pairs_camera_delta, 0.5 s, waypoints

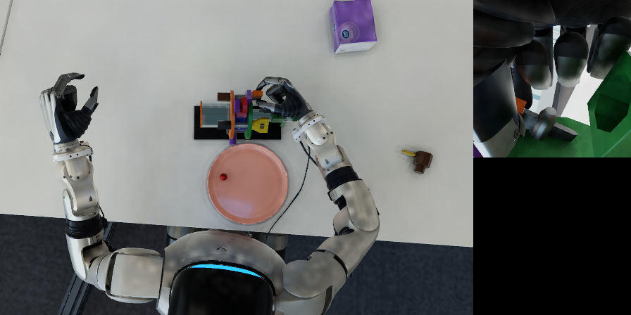R 46 -130 781, -99 6 15, 4 99 -14, 16, tips -10 -83 123, -12 -111 122, -1 -82 78, 13 -84 74, 29 -88 66. L -264 -132 655, 71 -71 6, -60 -64 -49, 24, tips 21 72 133, 19 108 131, 20 80 83, 32 82 74, 44 86 63. Camera 899, 0 -12 -99

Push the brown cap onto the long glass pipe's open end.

R: position x=+0 y=-3 z=-10 rotation rx=+1.5 ry=-1.0 rz=+0.1 grip=+4 thumb thumb_x=+0 thumb_y=+0 thumb_z=+0 index index_x=+0 index_y=+0 index_z=+0 ring ring_x=+0 ring_y=+0 ring_z=+0 | L: position x=+0 y=+0 z=+0 grip=+3 thumb thumb_x=+0 thumb_y=+0 thumb_z=+0 index index_x=+0 index_y=-1 index_z=+0 middle middle_x=+0 middle_y=+0 middle_z=+0
